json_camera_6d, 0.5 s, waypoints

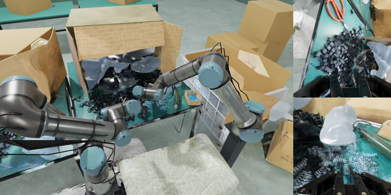R 64 8 1471, 39 16 91, 82 38 -42, 17. L -144 60 1195, -27 4 96, -48 -87 -10, 43. Camera 1005, 0 -75 -66
{"right": {"position": [0.064, 0.008, 1.471], "rotation": [0.413, -0.911, -0.023, 0.821, 0.383, -0.423], "gripper": 0.017}, "left": {"position": [-0.144, 0.060, 1.195], "rotation": [-0.837, 0.486, -0.254, -0.476, -0.874, -0.102], "gripper": 0.043}}

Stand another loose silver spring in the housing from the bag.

{"right": {"position": [0.065, 0.013, 1.475], "rotation": [0.411, -0.911, -0.022, 0.821, 0.380, -0.426], "gripper": 0.017}, "left": {"position": [-0.144, 0.060, 1.195], "rotation": [-0.837, 0.485, -0.254, -0.476, -0.874, -0.102], "gripper": 0.044}}
